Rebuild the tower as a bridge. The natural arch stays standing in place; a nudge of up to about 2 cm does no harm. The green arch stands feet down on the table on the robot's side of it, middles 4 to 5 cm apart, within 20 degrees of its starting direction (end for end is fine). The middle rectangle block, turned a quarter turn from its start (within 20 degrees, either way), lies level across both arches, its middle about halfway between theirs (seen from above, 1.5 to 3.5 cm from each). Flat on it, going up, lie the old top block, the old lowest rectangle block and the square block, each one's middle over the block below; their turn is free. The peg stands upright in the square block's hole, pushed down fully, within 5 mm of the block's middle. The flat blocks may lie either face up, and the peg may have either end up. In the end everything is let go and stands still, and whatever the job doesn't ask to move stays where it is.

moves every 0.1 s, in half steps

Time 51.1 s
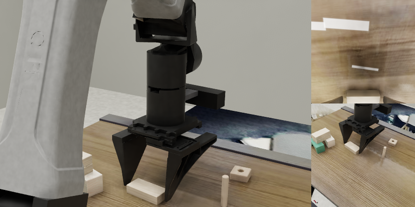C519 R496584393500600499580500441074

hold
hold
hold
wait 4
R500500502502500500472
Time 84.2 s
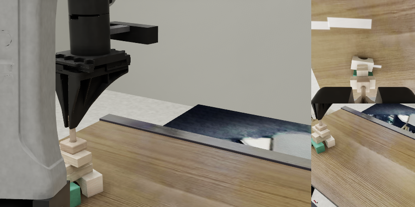C519 R469559394500600499579499438006

R500514498
R500508500
R500504500
R500504500
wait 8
R500502500500500500535
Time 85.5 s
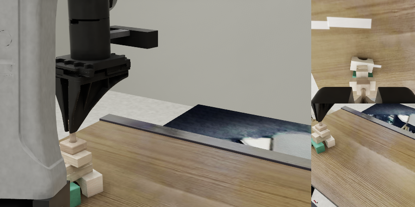C519 R469560394500600499579499438010

R500502500500500500535
R500502500500500500528
R500498500500500500506
hold
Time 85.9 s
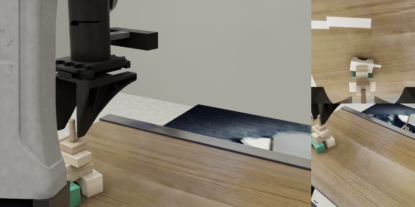C519 R469561394500600499579499438041

hold
hold
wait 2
R501464506504500498534
R501428510508500499534
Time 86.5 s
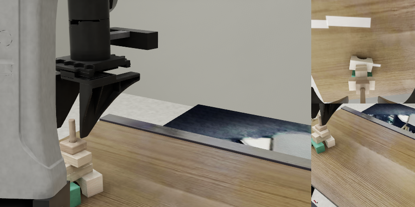C519 R469559393500600497579498438065

R501412512512500499520
R501412512516500500500
R502438498510500499500
R503456492510500499500
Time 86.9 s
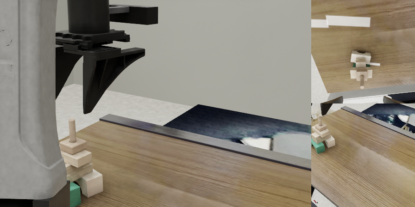C519 R469550393500600497579498438075

R503468490510500499500
R503474486508500499500
R502478480504500498500
R502482480
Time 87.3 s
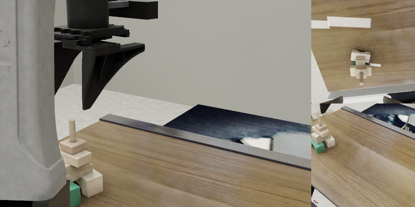C519 R469549392500600498579499438075

R504484484
R503484488
R503482488
R503482490
R503482490
